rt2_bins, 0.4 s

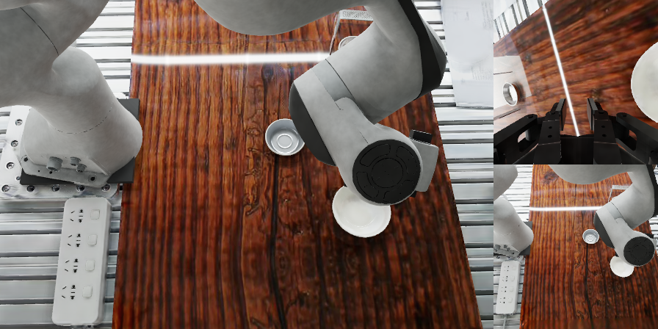R 458 -43 78, 14 49 -86, -23 -83 -51, 26. Camera 271 -370 800, -1 37 -93, 100 -1 -1

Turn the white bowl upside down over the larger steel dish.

0 123 92 129 128 129 119 176
